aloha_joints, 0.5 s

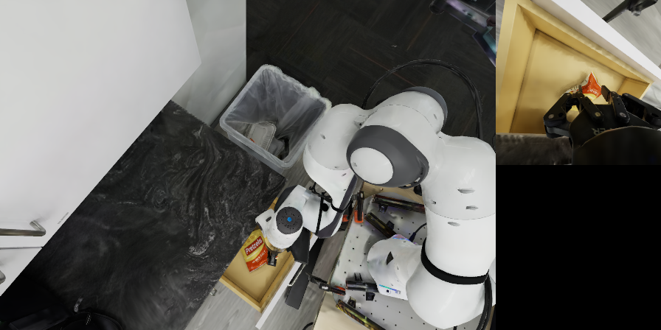R joints -39 53 26 -138 -101 173 68, 330 106 -77, -5 25 -97, -20 95 25, 51. Camera 426 112 998, 10 -24 -97, -92 -40 1
[-0.673, 0.918, 0.447, -2.412, -1.756, 3.019, 1.185, 0.57]

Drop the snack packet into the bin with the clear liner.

[-0.655, 1.103, 0.456, -2.281, -1.979, 2.951, 1.408, 0.86]
